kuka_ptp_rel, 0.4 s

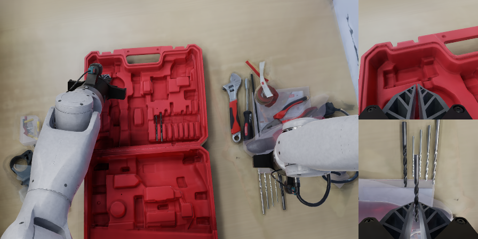R joints 33 -55 -82 -113 -21 -5 22, 346 -273 85, 16 -3 -99, 14 99 -1, 4. L joints 43 -81 -44 -36 -36 25 -4, 665 88 32, 69 -26 -68, -35 -94 0, 2. Camera 110 4 1101, 36 -7 -93, -19 -98 0

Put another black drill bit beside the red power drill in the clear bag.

R: PTP_REL {A1 -10.96, A2 1.36, A3 -0.57, A4 5.27, A5 -4.72, A6 5.58, A7 -4.08}
R: GRIP(0.0)
L: PTP_REL {A1 0.00, A2 0.00, A3 0.01, A4 0.06, A5 0.01, A6 -0.05, A7 -0.04}
L: GRIP(1.7)
